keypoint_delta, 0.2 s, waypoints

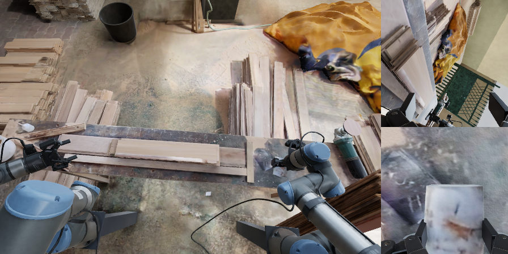R 469 959 173, 0 100 0, 98 0 -22, 65. L -526 799 227, 78 36 51, 3 -84 54, 87. Camera 1013, 0 92 38, 100 0 0

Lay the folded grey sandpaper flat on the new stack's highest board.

R500500500540500491461500509 L500500500500496503500504498
